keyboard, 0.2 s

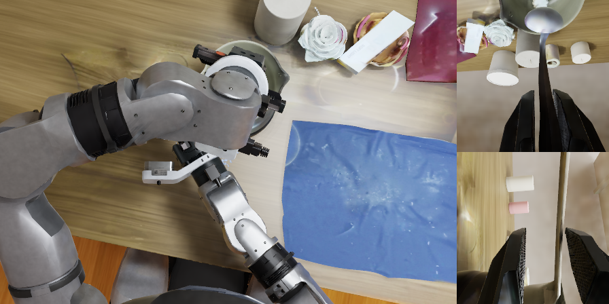R -49 761 176, -51 0 86, 7 -100 4, 30. L 52 604 189, 20 82 54, -94 2 33, 13. Camera 870, 5 99 13, 100 -5 0

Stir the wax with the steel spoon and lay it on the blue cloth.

R> d7 s9 L> r1 s1 l1 x13
